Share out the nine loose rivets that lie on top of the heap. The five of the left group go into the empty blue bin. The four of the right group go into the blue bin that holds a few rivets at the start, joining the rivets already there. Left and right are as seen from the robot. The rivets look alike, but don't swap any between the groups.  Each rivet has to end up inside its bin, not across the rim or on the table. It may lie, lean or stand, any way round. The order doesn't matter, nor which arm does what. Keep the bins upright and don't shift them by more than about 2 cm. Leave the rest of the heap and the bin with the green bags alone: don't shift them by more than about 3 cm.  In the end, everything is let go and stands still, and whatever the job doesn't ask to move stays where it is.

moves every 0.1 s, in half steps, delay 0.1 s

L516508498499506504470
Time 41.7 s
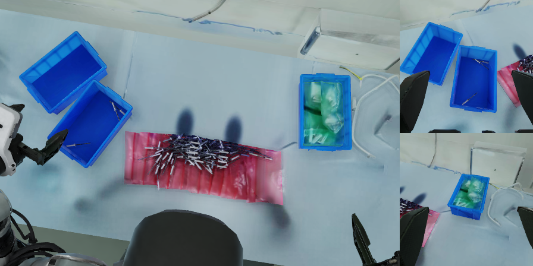C580 R570694257476531592597504524082e549693185 L438699292545561565586490449082e426695233

L534516495497514509470
L562528493494530517483
L581538490492544526500
L599544485489562534500
L605548484488574542500e480460543
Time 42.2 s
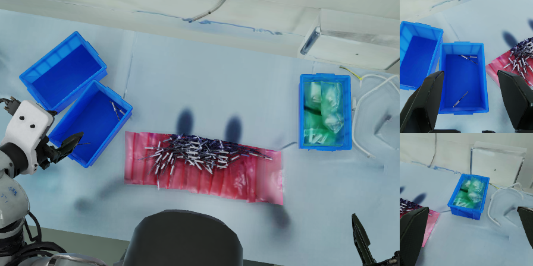C580 R570694257476531592597504524082e549693185 L449705291550569553575496434053e426695236

L604550482487580545500e482448566
L604554478482582543500
L603558474480580543500
L597564473479578546500
L600578469479574548500
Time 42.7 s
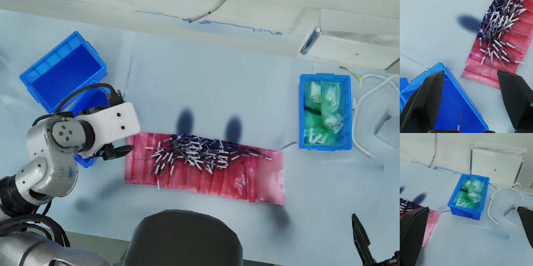C580 R570694257476531592597504524082e549693185 L473713289545587517523508403053e427685252

L604592466477570548500
L595594471485546535500
L576590482491520524500
L560570495500504510500
L548550507507498505500
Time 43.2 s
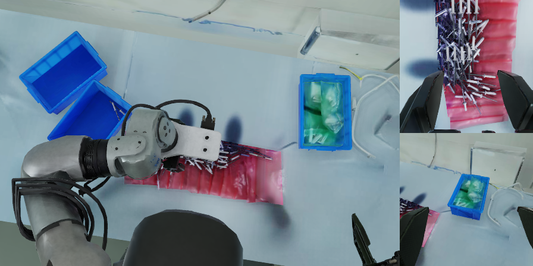C580 R570694257476531592597504524082e549693185 L495730281526596490482494402053e446686270

L524524514509496503500
L512506512506498501500
L504494514
L508490511506500497500
L508490511506500497500
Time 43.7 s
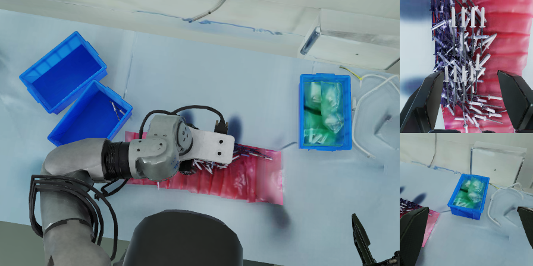C580 R570694257476531592597504524082e549693185 L499736281523597491484495401053e451689270

L508490511506500497500
L508490511506500497500
L508490511506500497500
L508490511506500497500
L508490511
L505492507
L505496503
L503496504
L502496502
L502496502
L502496502
L503496504
L502496502
L502498502
L502498502
L502498502
L502498502
L502498502
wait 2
L501506504500504500500
L499516504
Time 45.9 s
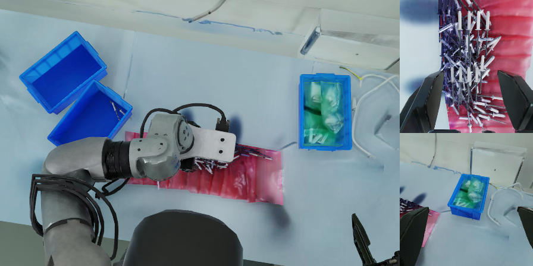C580 R570694257476531592597504524082e549693185 L500735282524597493484497401053e452689271

L497522505500504500500
L494526501
L496518501
L496510501
L497506496
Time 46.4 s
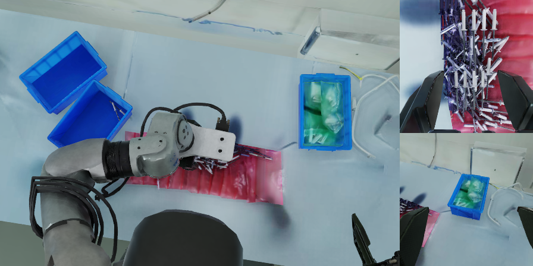C580 R570694257476531592597504524082e549693185 L500738283525597493482498402053e451690270

L497506496
L495506497
L495506497
L495504497
L495504497
L495506497
L495506497
L495504497
L495504497
L495504497
L495504497
L495504497
L495504497
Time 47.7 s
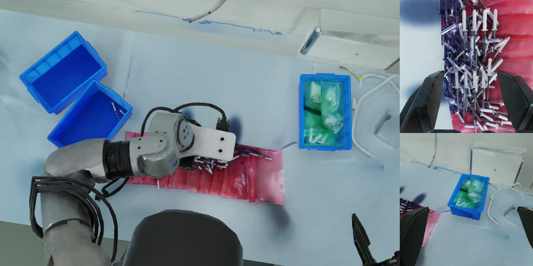C580 R570694257476531592597504524082e549693185 L500738284525597493481498402053e451690270

L496504499
L498502498
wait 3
L498502498500502500486
L498502498500502500486
L500500500500502500492
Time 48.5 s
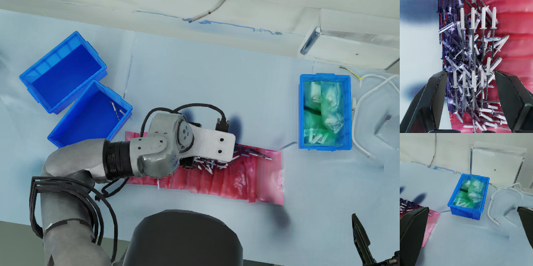C580 R570694257476531592597504524082e549693185 L500739283524597493481498402047e451690270

hold
hold
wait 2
L500502500
L500504502
L500506502
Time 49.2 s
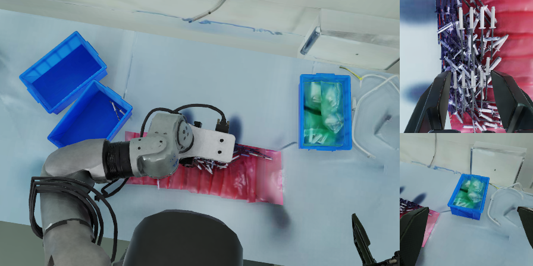C580 R570694257476531592597504524082e549693185 L500739283524597493480498402039e451690270

L498506500
L500508498
L500508498
L500500500
L500500500
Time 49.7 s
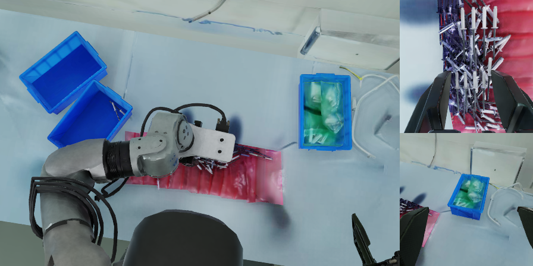C580 R570694257476531592597504524082e549693185 L500739284525597493480498402039e451690270

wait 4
L500500498500500500495
L500500498500500500495
L500500498500500500494
L500500498500502500494
L500500498500502500494
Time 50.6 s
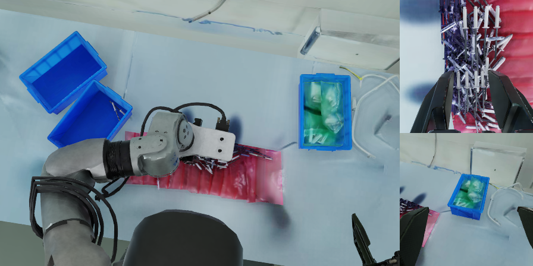C580 R570694257476531592597504524082e549693185 L500739284524597494480498402032e451690270

L500500498500502500494
L500500498500500500494
L500500498500500500494
L500500498500500500494
L502500500500502498494
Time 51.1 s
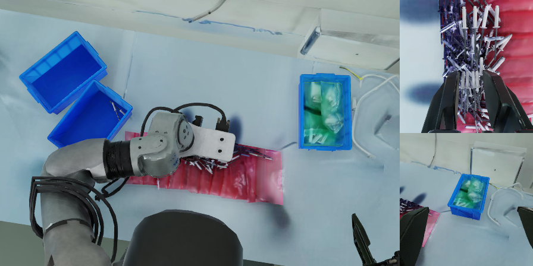C580 R570694257476531592597504524082e549693185 L500739284524597494480498402021e451690270

L502500500500502498494
L502500500500502498494
L498502500500500500495
L498502500500500500495
L498502500500498500507
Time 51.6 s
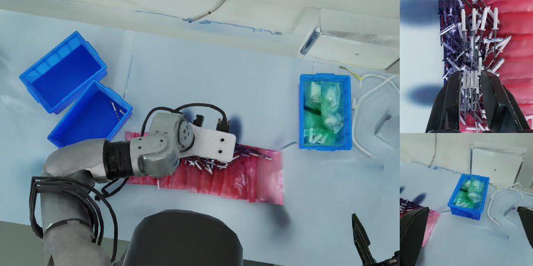C580 R570694257476531592597504524082e549693185 L500739284525597493479499402018e451690270

hold
hold
hold
L498486500
L498472500
L494444503
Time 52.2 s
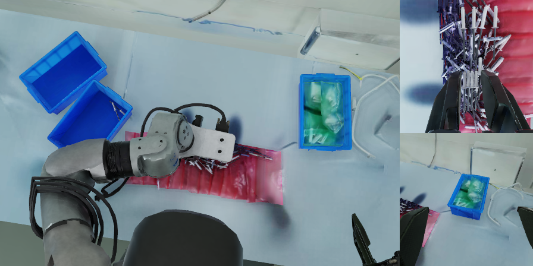C580 R570694257476531592597504524082e549693185 L500738284524597494480498402018e451690270

L491424507
L470424519500490498500
L453434525499478496500
L425456542501452494500
L411470556504434489500
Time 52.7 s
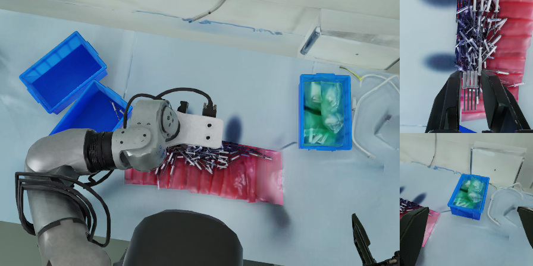C580 R570694257476531592597504524082e549693185 L492725288524597497490499400018e446683272

L402484561506416489500
L405484567510412488500
L407484567510408488500
L403486569511404490500
L409488556506404487500e465470485
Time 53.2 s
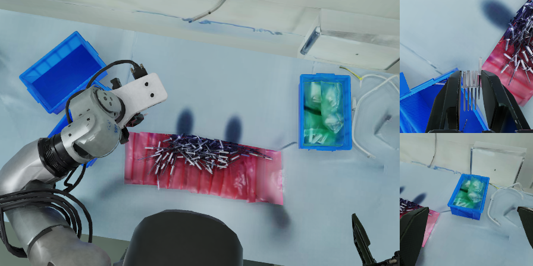C580 R570694257476531592597504524082e549693185 L470724301525595518550504414018e435685265

L418490545504406483500
L403488557505404481500
L393490567508408485500
L391496567506426489500
L392502563505446491500
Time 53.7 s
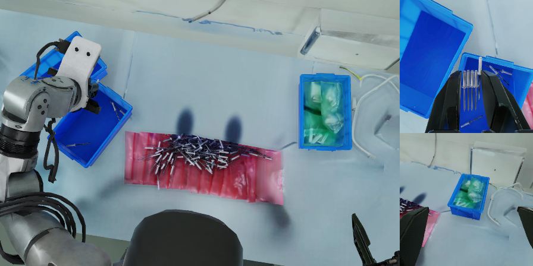C580 R570694257476531592597504524082e549693185 L449723313512593535594500466018e432682263

L405504555506470497500e492452511
L421514540502486502500
L453514523
L473508510
L486502502
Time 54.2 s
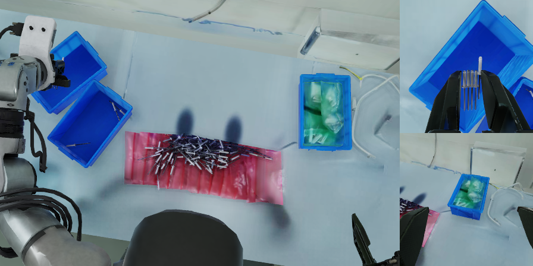C580 R570694257476531592597504524082e549693185 L435725323508592539599498483018e431676265

L492494503
L493494505
L492494503
L492494503
L495492505
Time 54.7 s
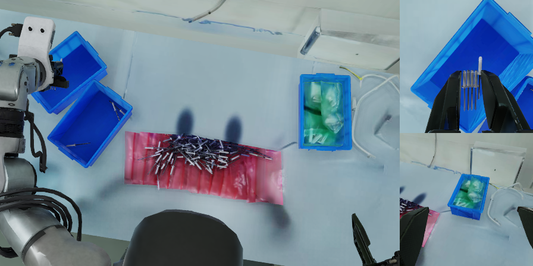C580 R570694257476531592597504524082e549693185 L434726322508592538599499484018e431676265

L495492505
L495494505
L495492505
L495492505
L495492505
L495494505
L495494505
L495492505
L495492505
L495494505
L495494505
L495492505
L495492505
L495494505
L495494505
L495494505
L495494505
L492508501
L490524500
L491548497
L496560501
L498558500
L494546501
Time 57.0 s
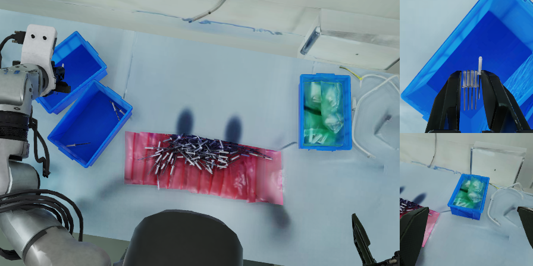C580 R570694257476531592597504524082e549693185 L432734322507592539599499484018e432679264

L496526501
L498512498
L498504498
hold
hold
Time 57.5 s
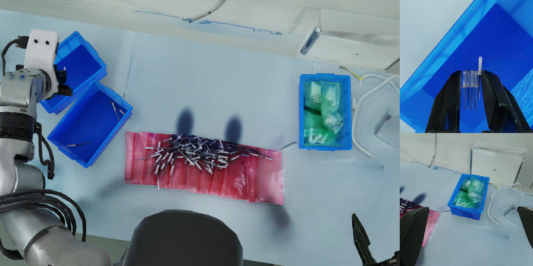C580 R570694257476531592597504524082e549693185 L432738322507592540599499484018e433681264

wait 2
L500488500500500500529
L500474500500500500529
L504446497500500498517
L504422501
L527426492
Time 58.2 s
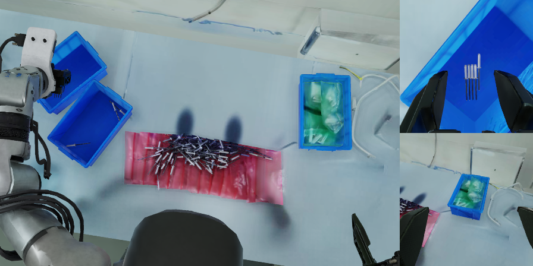C580 R570694257476531592597504524082e549693185 L431733322506592539599500484046e432680264

L545442479
L579464462498516498500
L602478450498530500500
L627488442496562501500
L632486437496582503500
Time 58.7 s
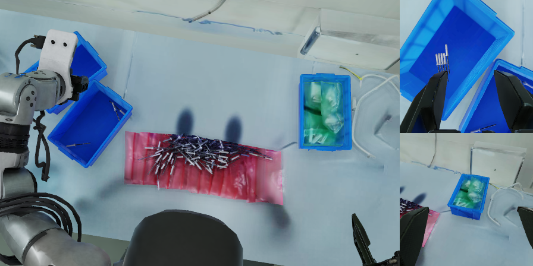C580 R570694257476531592597504524082e549693185 L442725316508593537597501478046e430680262

L622492435493596507500
L613500434491598509500e505460521
L602504438492598511500
L601510434490598512500
L603514432490600512500
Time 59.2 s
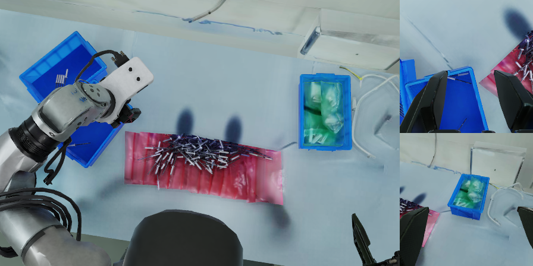C580 R570694257476531592597504524082e549693185 L471722302527594519556501417046e433675266

L605512431490600512500
L612522426490594512500
L618526425492588511500
L609542433495556509500
L595552449499526506500
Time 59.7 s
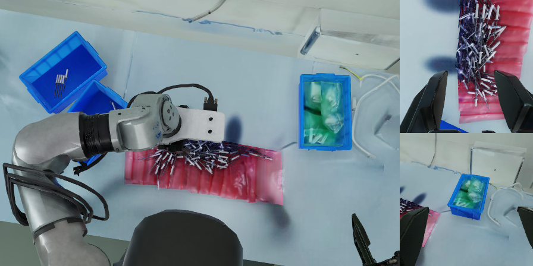C580 R570694257476531592597504524082e549693185 L498726286526596491485495401046e448673276

L572554465
L552550482
L524528498504496501500
L511510504
L501500508
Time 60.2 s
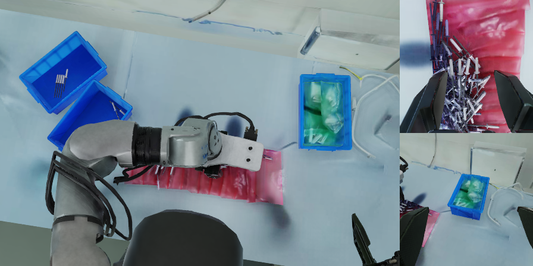C580 R570694257476531592597504524082e549693185 L511736278523597489479493403046e462681276

L503498504
hold
L503498504
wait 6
L502502500
L502506500500498498500
L500508500
L500510500500496498500
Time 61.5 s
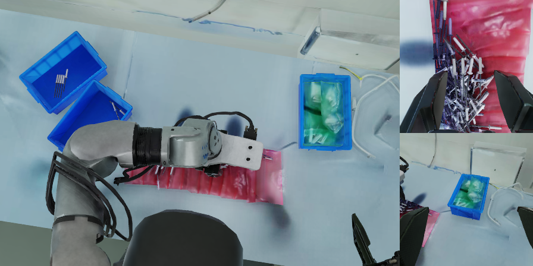C580 R570694257476531592597504524082e549693185 L511737279523597490480494402046e462681276

L502508502
L502508500
L502506500
L502506500
L502506500
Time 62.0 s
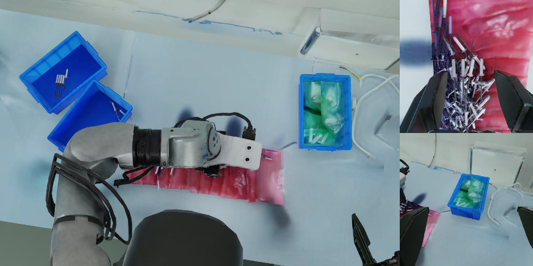C580 R570694257476531592597504524082e549693185 L511738279523597490481495402046e462682276

L502508498
L499510496
L500510498
L498508498
L497508496
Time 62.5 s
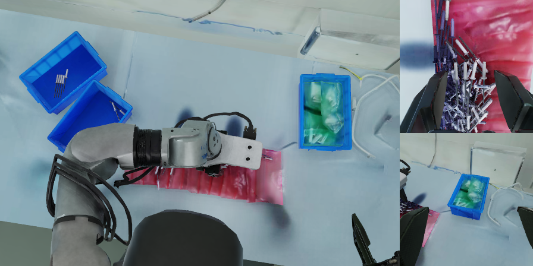C580 R570694257476531592597504524082e549693185 L511739279525597491481496402046e462683275

L500500500500500500500
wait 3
L500500500500500500495
L500500500500500500495
L500500498500500500494
L500500498498500500494
